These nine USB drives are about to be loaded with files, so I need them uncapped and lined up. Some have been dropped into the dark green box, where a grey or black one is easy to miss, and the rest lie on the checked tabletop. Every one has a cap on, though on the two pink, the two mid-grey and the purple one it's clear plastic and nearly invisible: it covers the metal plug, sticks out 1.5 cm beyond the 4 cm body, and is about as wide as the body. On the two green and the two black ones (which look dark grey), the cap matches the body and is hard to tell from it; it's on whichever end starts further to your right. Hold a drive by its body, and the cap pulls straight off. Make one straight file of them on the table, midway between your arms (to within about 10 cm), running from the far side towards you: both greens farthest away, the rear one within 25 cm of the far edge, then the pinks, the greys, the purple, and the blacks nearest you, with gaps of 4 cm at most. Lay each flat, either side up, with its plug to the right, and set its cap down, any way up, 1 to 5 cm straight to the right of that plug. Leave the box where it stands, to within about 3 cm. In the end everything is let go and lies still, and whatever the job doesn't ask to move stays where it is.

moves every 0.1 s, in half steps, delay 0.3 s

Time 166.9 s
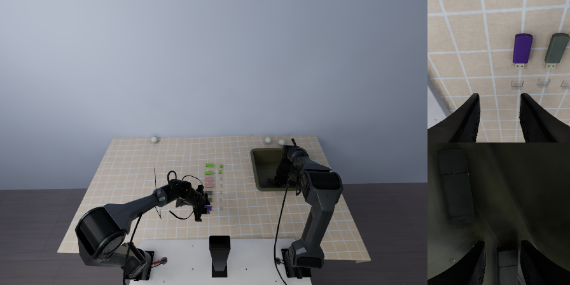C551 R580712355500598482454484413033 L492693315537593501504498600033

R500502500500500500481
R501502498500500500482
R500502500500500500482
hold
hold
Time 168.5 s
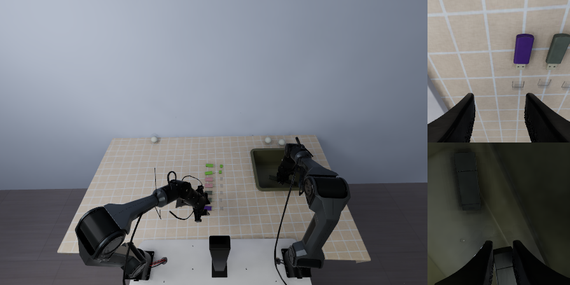C551 R580698357501600496457497410019 L492694315537593501504498600041

R449430469510488510490
R431446459505486512490
R421458453501484514490
R417474448498486515490
R416484445498486515490
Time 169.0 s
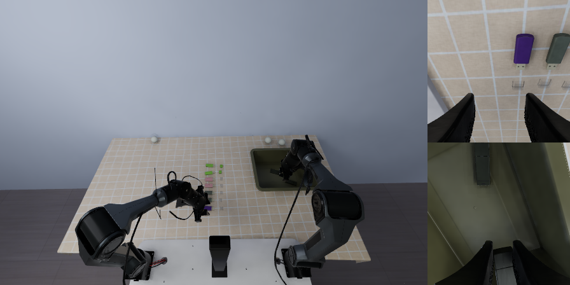C551 R575685354498600506463504407019 L492694315537593501504498600041

R414492444497486514490
R413498446494488515490
R414500449492488514490
R416504450492490514490
R415506452490490513490
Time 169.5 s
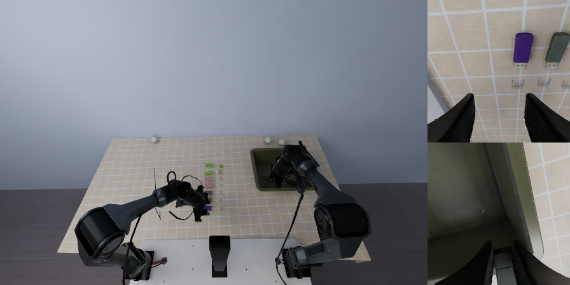C551 R558684343489599502475499403019 L492693315537593501504497600041

R415508452488490514490
R416510454488492514490
R417514455487492511490
R416520454488492509490
R417522455488492509490
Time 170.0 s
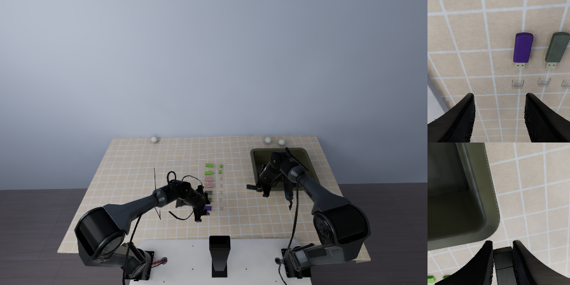C551 R544686335483598494483491402019 L492693315537593501504497600041

R416526457491494508490
R416528457492494509490
R417528460494494510490
R418530463498494512490
R417532464500494512490
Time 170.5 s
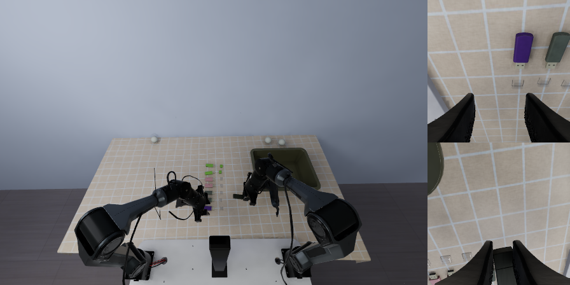C551 R529692326480597486492484402019 L492693315537593501504497600041

R420534466500494512490
R424534473501496510490
R432534478500498509490
R441530483499500506490
R459516488
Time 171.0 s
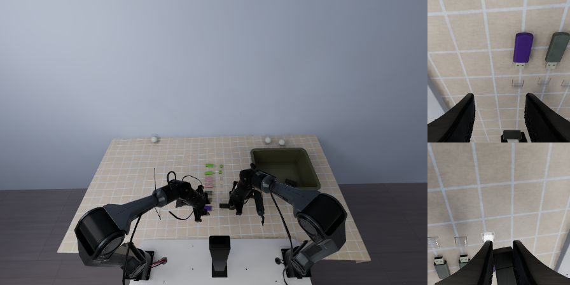C551 R513700319475596484500484401019 L492693315537593501504497600041

R465512492 L504512500
R468508496 L509522500
R469508498500502504490 L511528501
R468504500502502505490 L511532501
R472498500502504505490 L507524499
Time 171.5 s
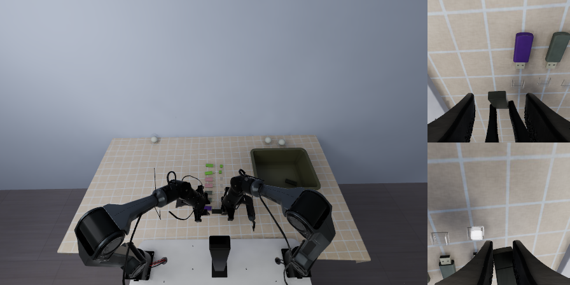C551 R507706317475595483501483401019 L492694315538592502503497600041

R477494503502504505490 L507522499
R480490503499504506490 L507522499
R483490502499502506490 L508526498
R484488500 L508526498
R486488501 L505522498
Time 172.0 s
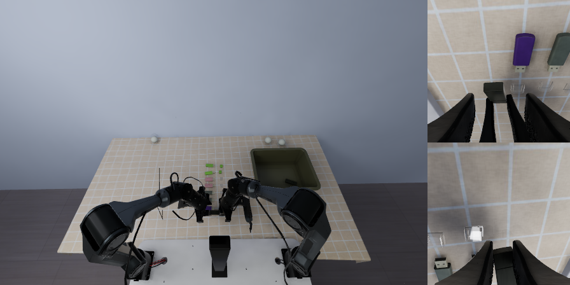C551 R505708316475595484501483401019 L494697315538592502503497600041

R486490501 L503516499
R486490501 L501512498
R486490501 L501510498
R486490501 L501510498
R487490502 L500510500
